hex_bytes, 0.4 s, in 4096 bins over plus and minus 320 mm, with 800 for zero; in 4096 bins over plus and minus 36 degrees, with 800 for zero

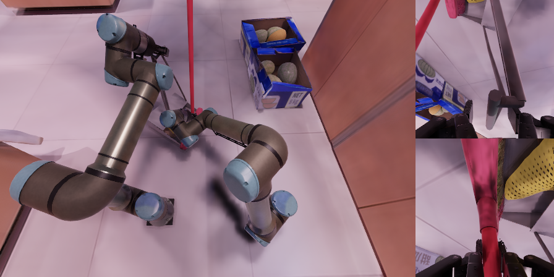R -96 864 647, 27 73 63, -89 -5 45, 21. L -215 506 725, 22 71 67, -95 0 31, 48. Camera 1065, -1 87 48, 100 1 0

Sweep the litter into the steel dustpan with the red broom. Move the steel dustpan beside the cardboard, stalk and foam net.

7DC7A47A96917B76A6FFF7BC8037C27FC8028003AA
